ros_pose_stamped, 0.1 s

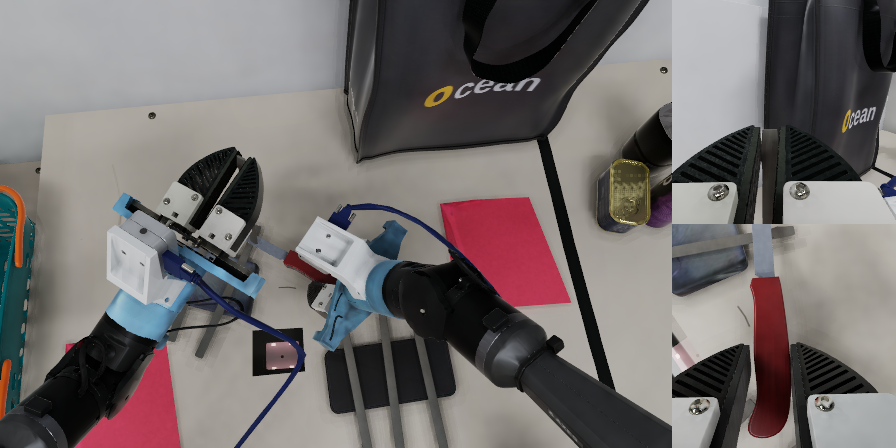R 324 -42 60, 32 42 -85, 78 -62 -1, 26. L 401 33 255, 78 -61 13, -62 -79 0, 11. Camera 164 -40 733, 33 -3 -94, -11 -99 -1
right_pose: {position: {x: 0.3242, y: -0.0417, z: 0.0603}, orientation: {x: -0.867, y: -0.415, z: -0.247, w: 0.126}}
right_gripper: {position: 0.0265}
left_pose: {position: {x: 0.4012, y: 0.0326, z: 0.2550}, orientation: {x: 0.625, y: -0.215, z: 0.709, w: 0.245}}
left_gripper: {position: 0.0112}

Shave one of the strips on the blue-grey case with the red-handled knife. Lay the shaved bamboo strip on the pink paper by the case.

right_pose: {position: {x: 0.3225, y: -0.0416, z: 0.0586}, orientation: {x: -0.868, y: -0.412, z: -0.246, w: 0.126}}
right_gripper: {position: 0.0000}
left_pose: {position: {x: 0.4012, y: 0.0326, z: 0.2550}, orientation: {x: 0.624, y: -0.214, z: 0.710, w: 0.245}}
left_gripper: {position: 0.0044}
